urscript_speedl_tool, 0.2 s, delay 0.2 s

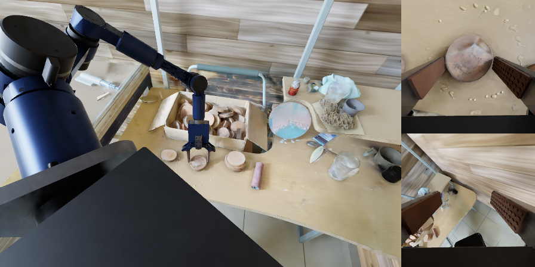R 623 240 -131, 52 64 56, 40 40 -82, 75. L -7 705 434, -1 91 -42, -100 0 1, 74. Base. Head 42 50. Camera 720, 0 77 64, 100 0 0

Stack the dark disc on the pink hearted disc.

speedl(in_tool([0.000, 0.000, 0.000, 0.00, 0.00, 0.00]), a=5) # right
rq_move(0) # right
speedl(in_tool([0.019, 0.008, -0.104, -0.06, -0.04, -0.17]), a=5) # left
rq_move(0) # left
set_base([0.000, 0.000, 0.00])
set_head([0.00, 0.00])
